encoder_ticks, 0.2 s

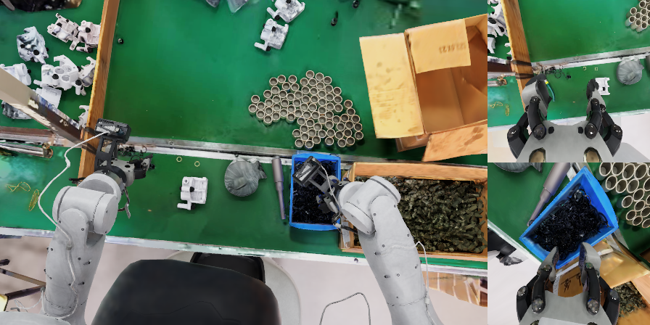R joints -73 -46 69 -111 -44 -25 84, 366 -236 109, 18 22 -96, 83 -56 3, 38. L joints 96 -79 -88 -134 80 7 -80, 374 249 195, 61 -3 -79, -5 -100 0, 71. Camera 216 -45 1173, 18 3 -98, 15 -99 0
1220,1525,2832,784,1545,1765,3004,38,3138,1152,1048,527,2956,2125,1133,71

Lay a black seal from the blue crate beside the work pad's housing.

1255,1546,2766,818,1551,1746,2994,38,3138,1152,1048,527,2956,2125,1133,72
